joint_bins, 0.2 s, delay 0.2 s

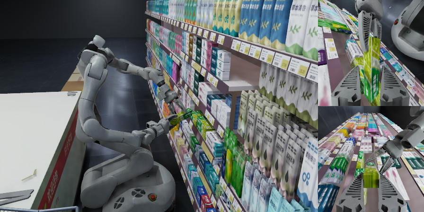R joints -92 -26 -9 -100 -76 30 -18, 336 -21 673, 72 69 1, 2 -4 100, 56. L joints 33 63 56 -127 26 10 -48, 386 37 686, 46 -49 -74, -51 54 -67, 84. Camera -47 -1754 1419, 14 93 -34, 99 -15 0

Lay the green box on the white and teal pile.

127 125 130 128 131 130 127 102 131 147 116 114 113 128 129 181
